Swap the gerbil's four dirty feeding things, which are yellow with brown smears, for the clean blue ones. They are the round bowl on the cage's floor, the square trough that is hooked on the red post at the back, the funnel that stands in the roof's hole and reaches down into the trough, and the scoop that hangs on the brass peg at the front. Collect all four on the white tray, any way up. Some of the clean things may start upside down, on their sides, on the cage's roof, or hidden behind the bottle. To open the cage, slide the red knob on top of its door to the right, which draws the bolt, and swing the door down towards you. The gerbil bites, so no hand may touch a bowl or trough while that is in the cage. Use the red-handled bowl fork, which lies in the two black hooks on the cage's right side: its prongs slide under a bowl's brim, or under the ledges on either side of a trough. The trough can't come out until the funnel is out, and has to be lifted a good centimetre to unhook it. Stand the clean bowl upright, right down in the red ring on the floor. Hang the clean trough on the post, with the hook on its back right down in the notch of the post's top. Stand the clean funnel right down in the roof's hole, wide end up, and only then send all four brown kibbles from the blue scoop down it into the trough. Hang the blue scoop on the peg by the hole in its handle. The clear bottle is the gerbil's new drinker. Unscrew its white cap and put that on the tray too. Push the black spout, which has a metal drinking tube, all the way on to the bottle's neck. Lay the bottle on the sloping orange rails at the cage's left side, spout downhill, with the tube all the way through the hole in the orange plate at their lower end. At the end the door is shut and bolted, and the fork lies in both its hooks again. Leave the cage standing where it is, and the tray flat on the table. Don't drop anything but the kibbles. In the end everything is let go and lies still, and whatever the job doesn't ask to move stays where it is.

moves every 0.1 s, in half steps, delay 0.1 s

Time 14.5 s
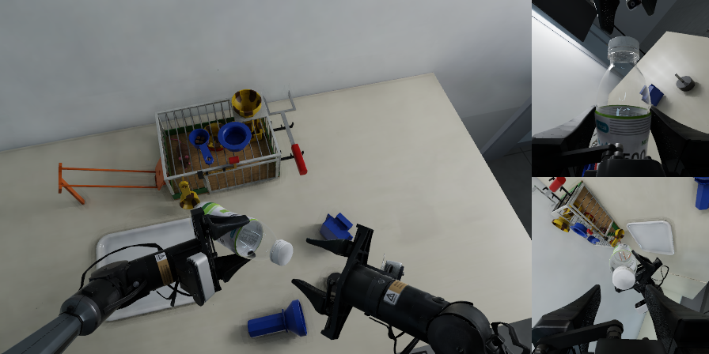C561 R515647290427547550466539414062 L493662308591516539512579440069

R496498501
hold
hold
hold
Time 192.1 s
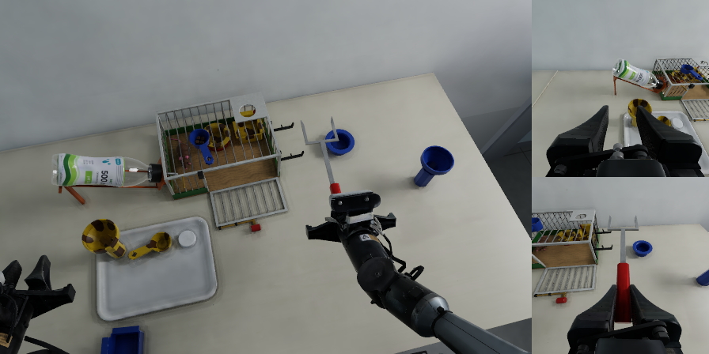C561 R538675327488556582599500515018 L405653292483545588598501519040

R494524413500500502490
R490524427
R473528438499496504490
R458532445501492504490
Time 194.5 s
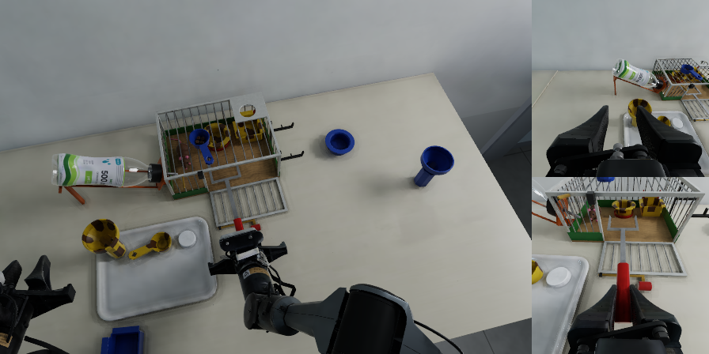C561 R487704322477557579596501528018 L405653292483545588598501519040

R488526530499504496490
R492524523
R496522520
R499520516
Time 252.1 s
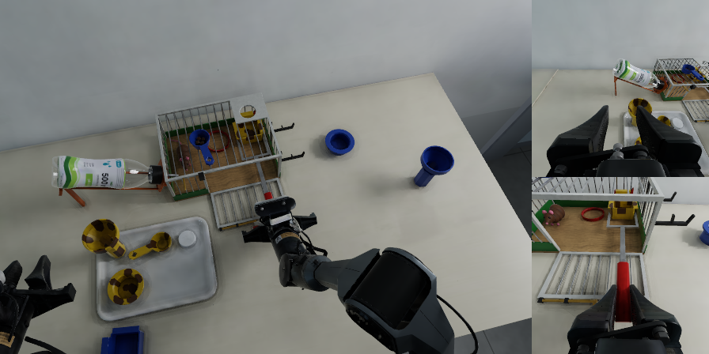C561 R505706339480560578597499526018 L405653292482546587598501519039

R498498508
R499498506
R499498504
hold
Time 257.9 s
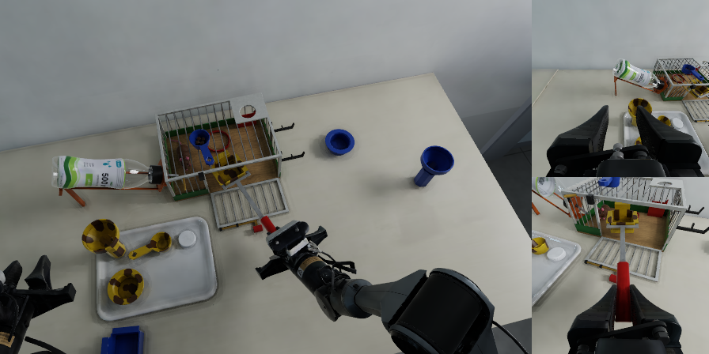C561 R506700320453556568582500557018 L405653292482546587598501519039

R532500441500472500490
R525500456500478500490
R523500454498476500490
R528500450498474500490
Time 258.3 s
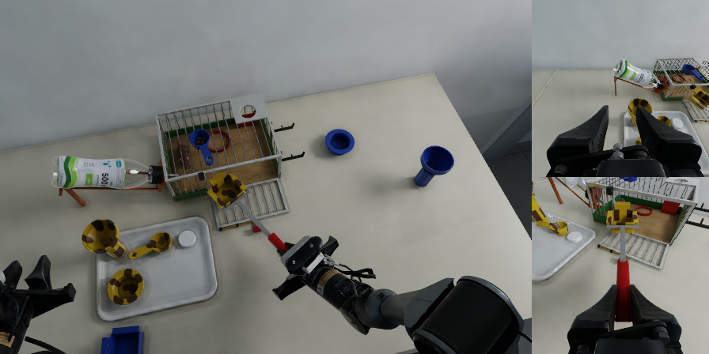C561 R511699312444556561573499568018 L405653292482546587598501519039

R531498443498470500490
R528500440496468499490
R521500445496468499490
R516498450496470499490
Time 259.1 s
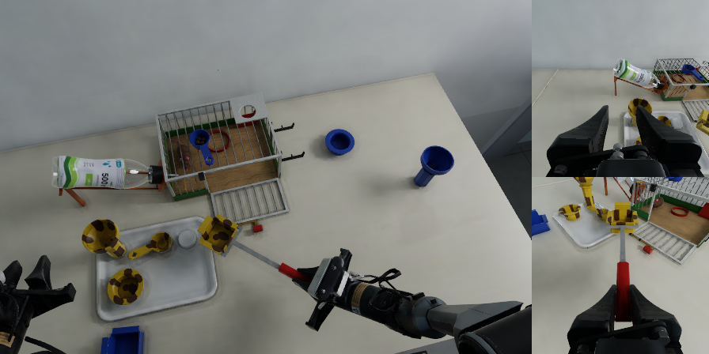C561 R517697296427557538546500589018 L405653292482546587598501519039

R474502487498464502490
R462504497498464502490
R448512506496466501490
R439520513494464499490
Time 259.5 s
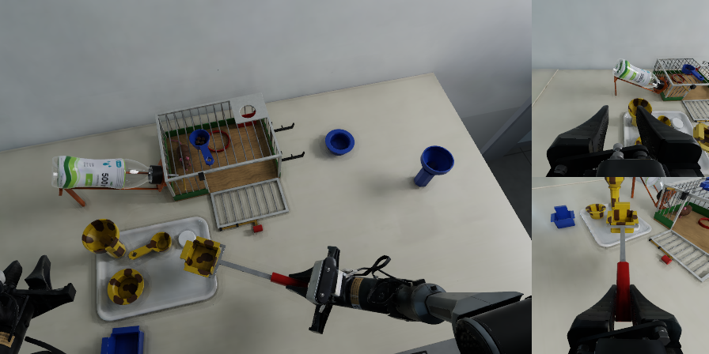C561 R512696294420556522526498597018 L405653292482546587598501519039

R432524517494466499490
R435526518496470499490
R444526516496476499490
R463520511496486499490
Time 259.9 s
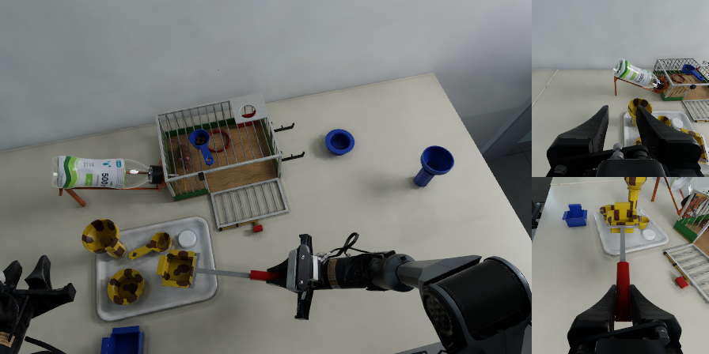C561 R502699298417556507507498600018 L405653292482546587598501519039

R474524509494490497490
R478528508495492495490
R480530506495494493490
R485528505497496493490
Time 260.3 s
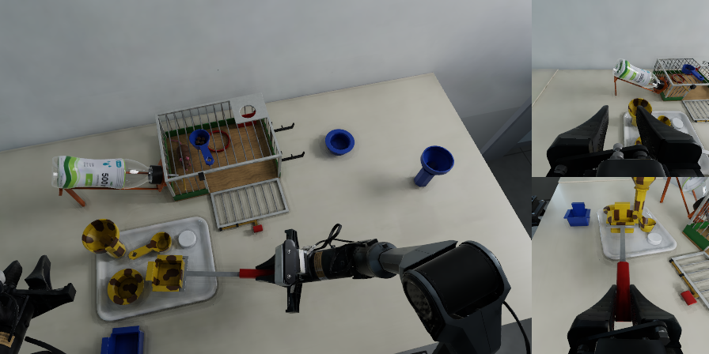C561 R496701300417556501500498600018 L405653292482546587598501519039

R493524505497498493490
R499526506497500495490
R501528506
R501532504
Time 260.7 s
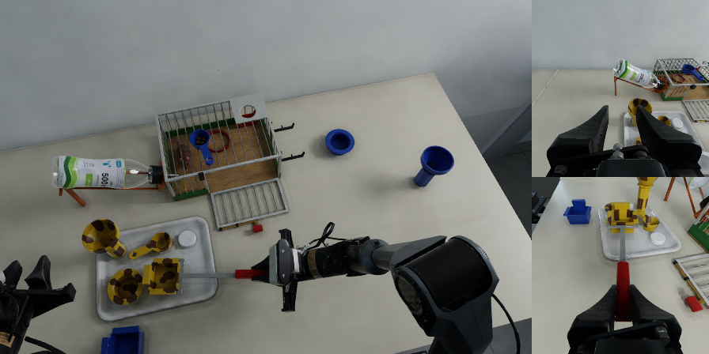C561 R495704300418558499498499600018 L405653292482546587598501519039

R499528504
R499524504496502497490
R499518504
R499514504
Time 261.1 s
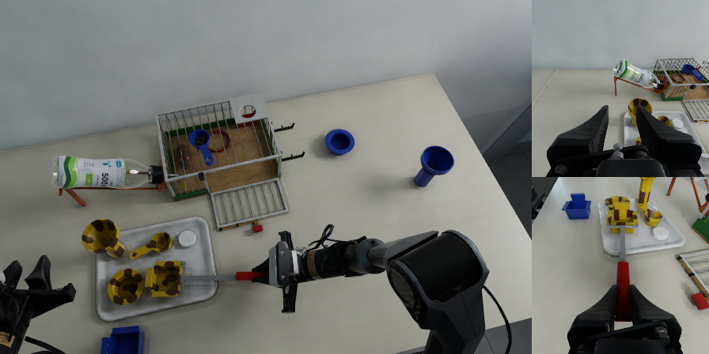C561 R495706300419558499498499600018 L405653292482546587598501519039

R499512504
R501510504
R501508504
R502506502
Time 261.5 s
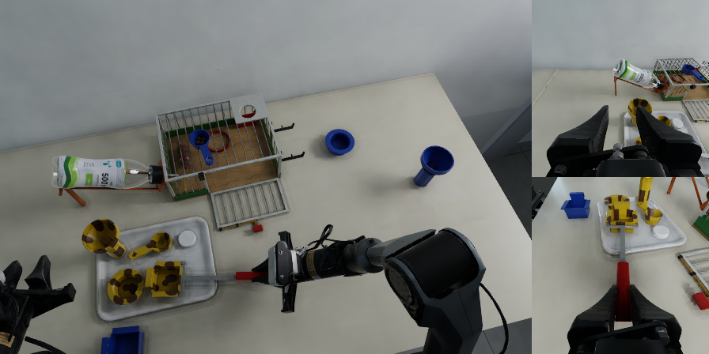C561 R495707300419558498498500600018 L405653292482546587598501519039

R502504500
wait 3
R504502499
R509502496500498498490
R521502496
R534502494
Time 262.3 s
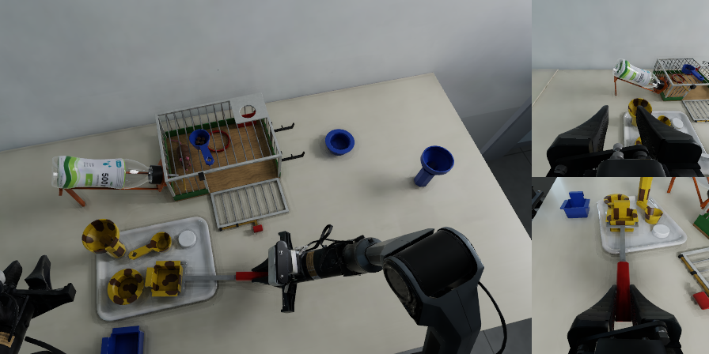C561 R495707300419559499498500600018 L405653292482546587598501519039

R544502494
R549500491502496500490
R553496490502494500490
R557494489502492500490
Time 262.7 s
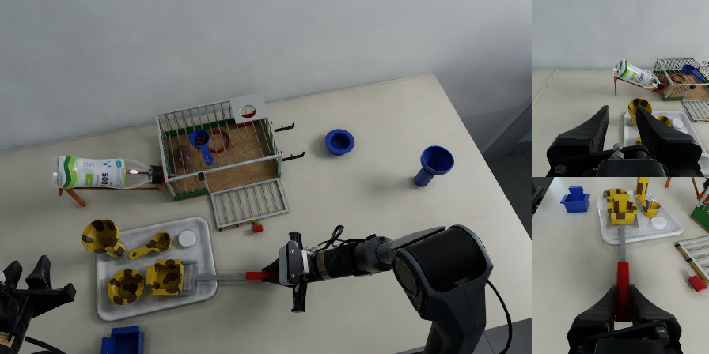C561 R502708300419559498499501600018 L405653292482546587598501519039

R567494492502496500490
R574492496502498500490
R556476472500508500490
R535460446498516500490
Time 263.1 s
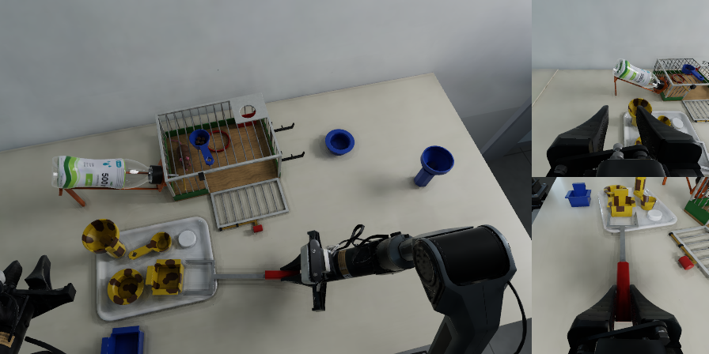C561 R512707301419559499500501600018 L405653292482546587598501519039

R506452426498516500490
R488456422498514500490
R481462431498510500490
R465472440502502500490
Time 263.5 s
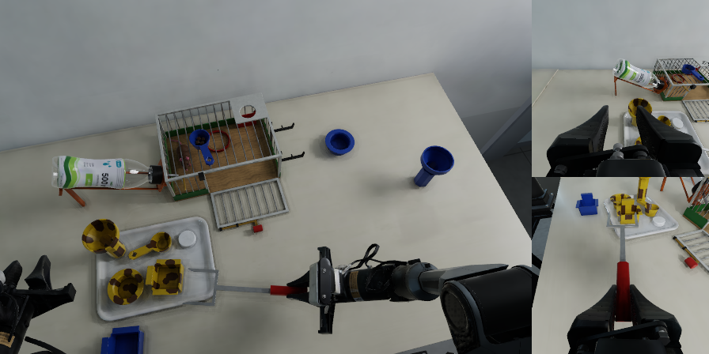C561 R512699288419559505507501600018 L405653292482546587598501519039

R450482444504494501490
R448490453506490501490
R451512458506486501490
R453532460506482501490
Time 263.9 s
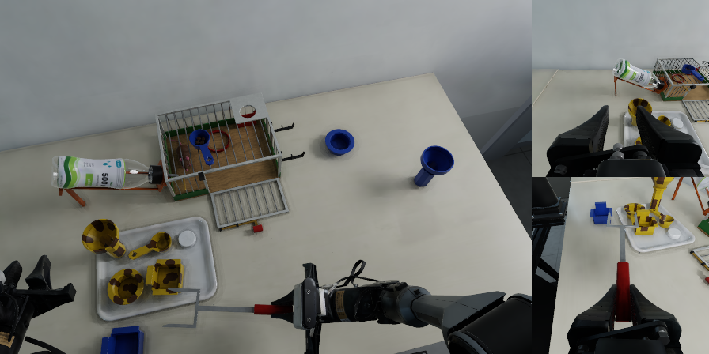C561 R504697280418558502502499600018 L405653292482546587598501519039

R462538466504482501490
R473538470502488500490
R480534476502492502490
R485530481500496500490
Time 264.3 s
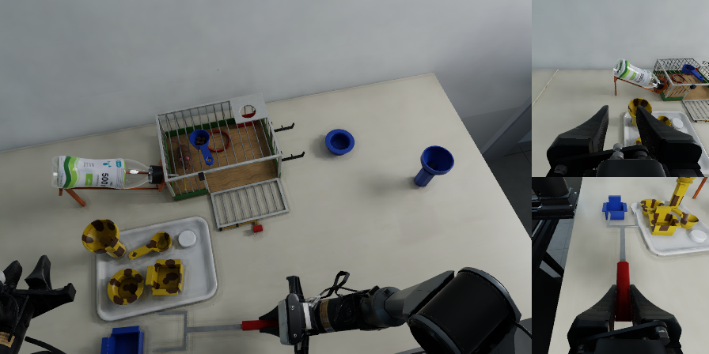C561 R499704274419559496493498600018 L405653292482546587598501519039

R491526482
R495520485
R492512486498498500490
R490508488
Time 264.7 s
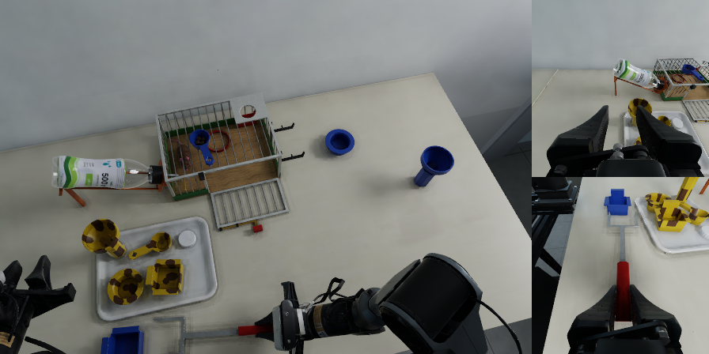C561 R497708272419559495493498600018 L405653292482546587598501519039

R488504488
R485504493496500499490
R483500495498498502490
R483500493
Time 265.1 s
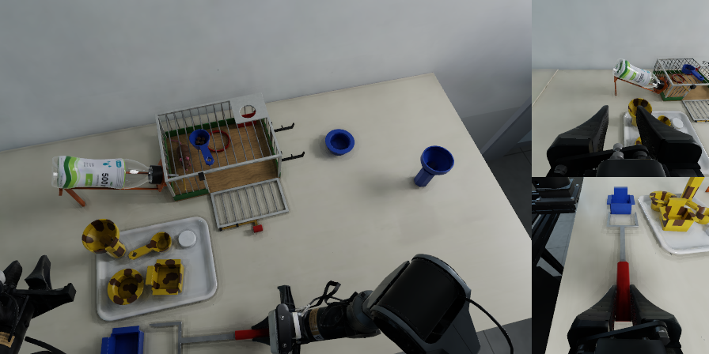C561 R495709271420559494492499600018 L405653292482546587598501519039

R491500494
R495500495
hold
hold
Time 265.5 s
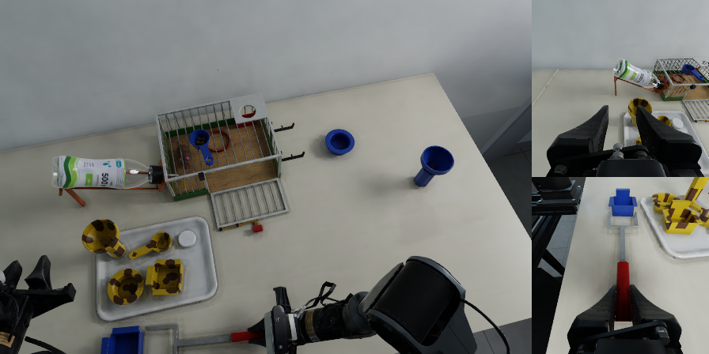C561 R493709270420559493491499600018 L405653292482546587598501519039

hold
hold
R498502500
R496502501498500498490
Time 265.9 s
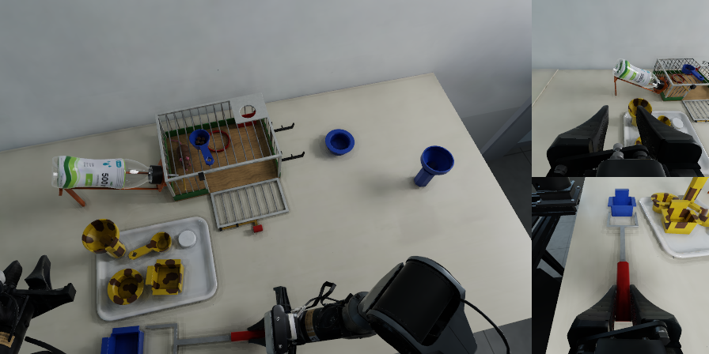C561 R493709270420559493491499600018 L405653292482546587598501519039

R487502502
R480502500
R476500499
R474500499
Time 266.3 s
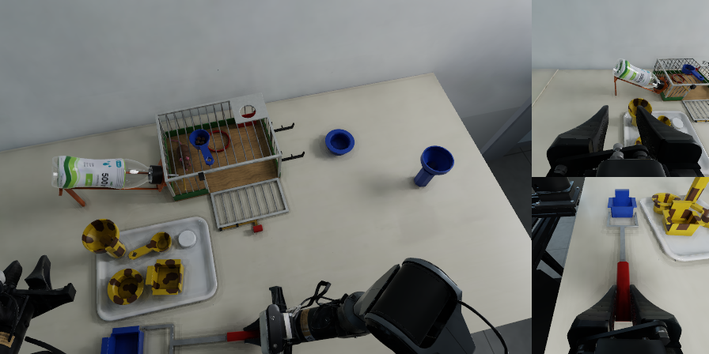C561 R491709270420559492491500600018 L405653292482546587598501519039

R474502499
R474502499
R474502499
R471502501
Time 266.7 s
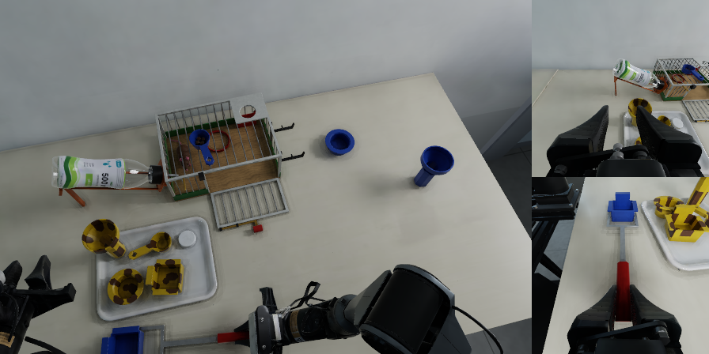C561 R486709269420559492490500600018 L405653292482546587598501519039

R471502501
R471500501
R474500499
R474500499
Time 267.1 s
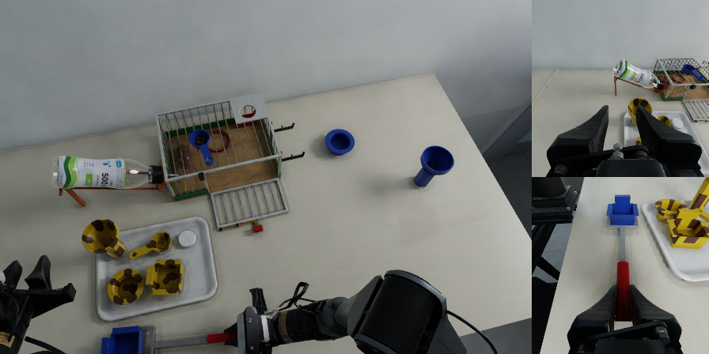C561 R481709269420559492490500600018 L405653292482546587598501519039

R482500501
R486500499
R494498501
R500498502
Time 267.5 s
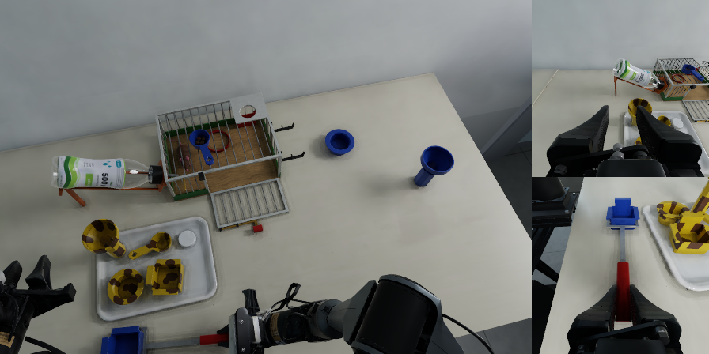C561 R477709268420560492491500600018 L405653292482546587598501519039

R502490500
R500482500500498500490
R500472502501498504490
R498466500503498507490
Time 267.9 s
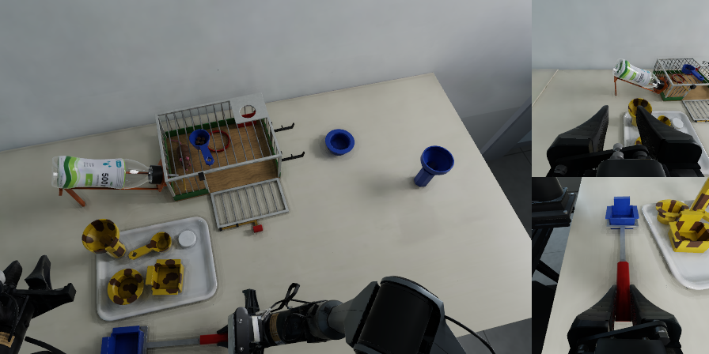C561 R478708268421560492492501600018 L405653292482546587598501519040

R500470502503498507490
R501476504503500507490
R504484503
R504486503
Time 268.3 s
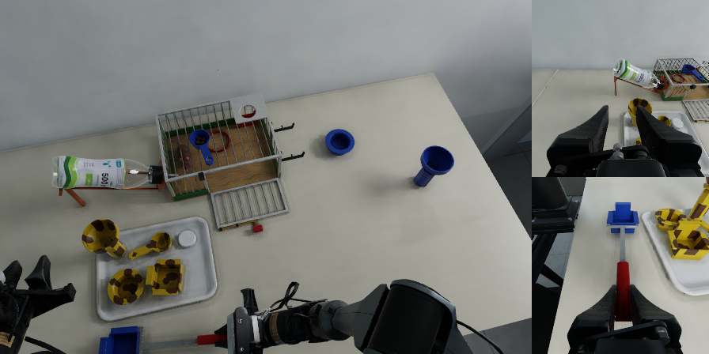C561 R477705268419559492491501600018 L405653292482546587598501519040

R504486503
R501486504
R501486504
R502486502
R502490502
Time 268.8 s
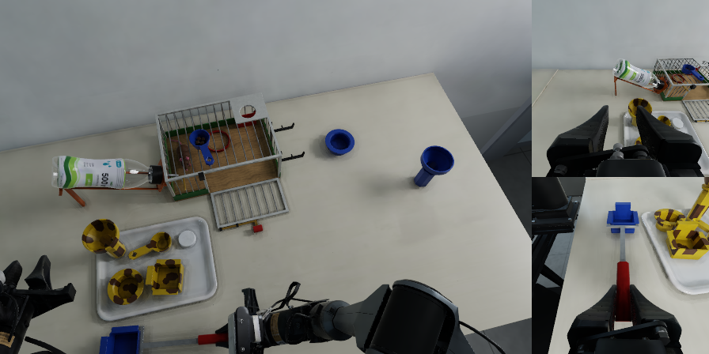C561 R477705268419558493491501600018 L405653292482546587598501519040

R500494500
R500496500
hold
hold
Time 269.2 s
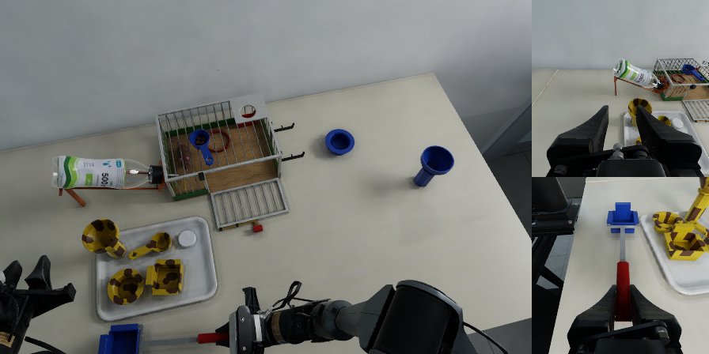C561 R477704269418557493492500600018 L405653292482546587598501519040

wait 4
R500496502497502495490
R501492506496504491490
R502470521495512493490
R501450535497520495490
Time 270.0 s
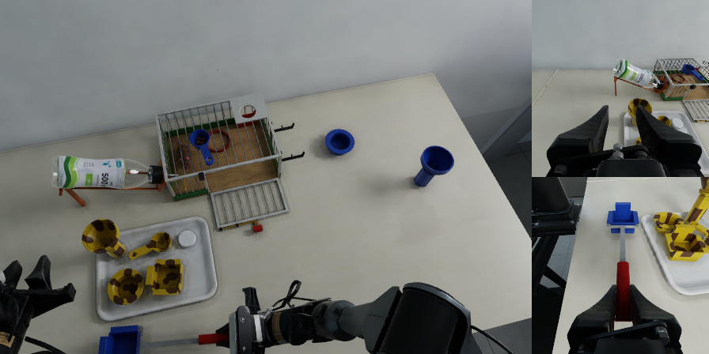C561 R478702269419559492491501600018 L405653292482546587598501519040

R516444546500526500490
R529448548502530502490
R544464545502532500490
R557482543500534498490
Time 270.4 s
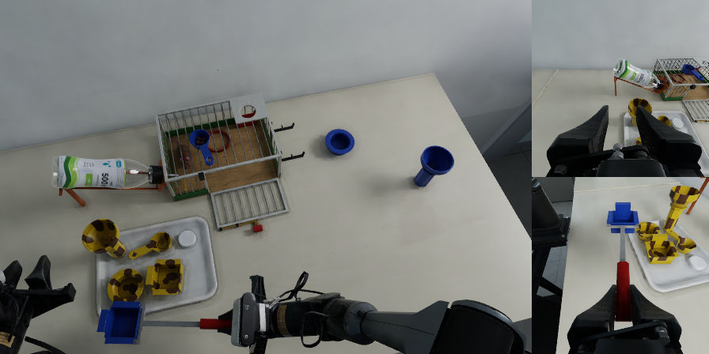C561 R480693274418557503503500600018 L405653292482546587598501519040

R563494545498536498490
R563500543498536500490
R561504542500536500490
R561506542500536500490
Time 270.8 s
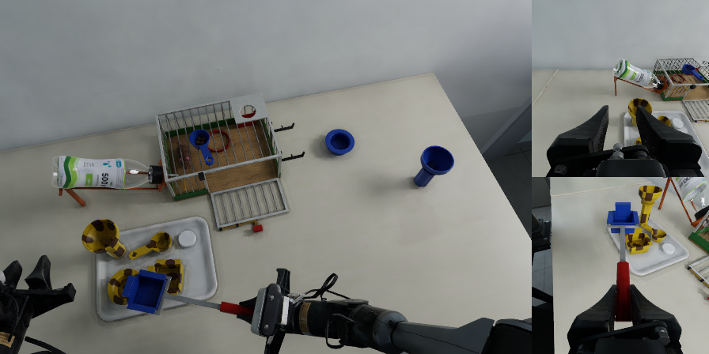C561 R490691280420557517521499598018 L405653292482546587598501519040

R559508542500536500490
R555508541500538500490
R551508542500538500490
R549508544500538502490
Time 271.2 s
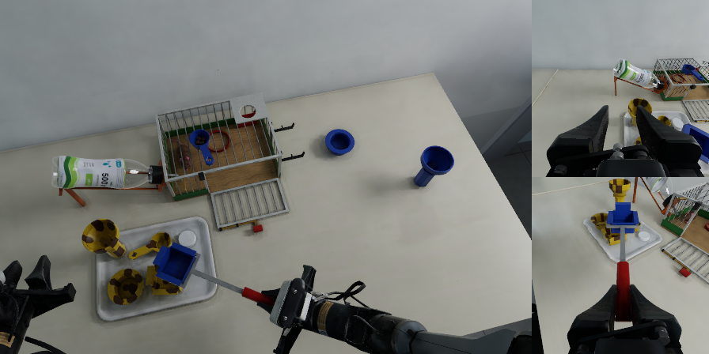C561 R500692286425557533539499592018 L405653292482546587598501519040

R544510545500536502490
R542510547500536502490
R537512550498538502490
R535516550496538501490
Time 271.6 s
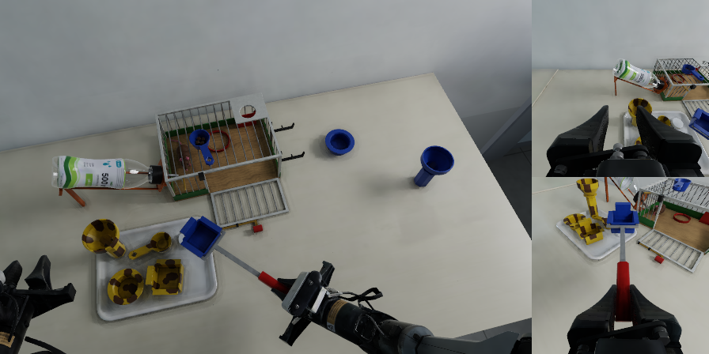C561 R507693292432556547556498583018 L405653292482546587598501519040

R531522551496538499490
R527522552496536499490
R520522555496536497490
R511518557496536499490
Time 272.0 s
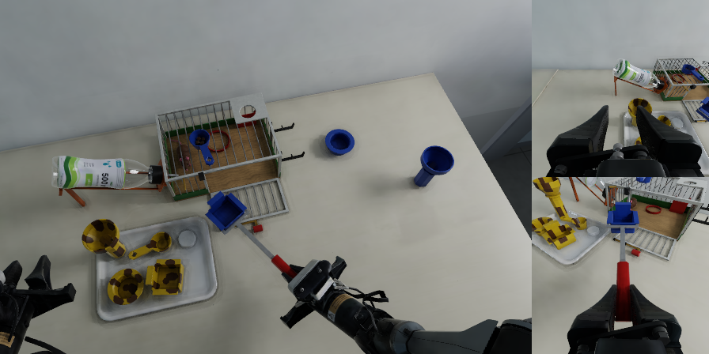C561 R513696300443557559572499569018 L405653292482546587598501519040

R502516564498534500490
R497514567498534500490
R491514570498532498490
R488512573496532497490
